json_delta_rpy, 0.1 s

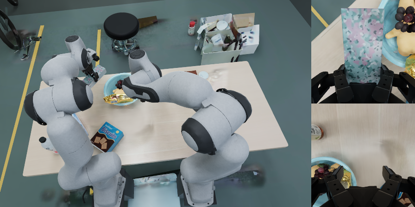R 430 37 240, -1 0 -100, -100 -2 1, 76. L 615 374 178, -1 0 -100, -58 -82 1, 56. Camera -154 -32 1176, 49 0 -87, -4 -100 -2

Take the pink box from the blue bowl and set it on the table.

{"right": {"position": {"x": 4.9, "y": 13.5, "z": -3.4}}, "left": {"position": {"x": -2.0, "y": 13.2, "z": -0.3}, "rotation": {"roll": 0.2, "pitch": -0.1, "yaw": -2.5}, "grip": 0.20}}
